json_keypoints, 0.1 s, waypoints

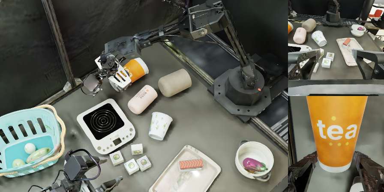R 320 -127 34, 10 -6 -99, -99 -7 -10, 65. L 11 110 171, -8 -95 -30, -99 5 11, 65. Camera -326 263 1099, 42 -34 -84, -63 -77 0
{"right": {"points": [307.1, -119.7, 153.2, 361.6, -124.5, 38.3, 277.7, -130.3, 29.9]}, "left": {"points": [20.8, 223.6, 206.8, -31.5, 111.8, 175.2, 53.1, 107.4, 165.9]}}

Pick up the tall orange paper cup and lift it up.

{"right": {"points": [305.4, -121.6, 142.0, 357.5, -129.9, 26.3, 273.5, -135.1, 19.6]}, "left": {"points": [20.9, 223.5, 207.0, -31.4, 111.7, 175.5, 53.2, 107.3, 166.2]}}
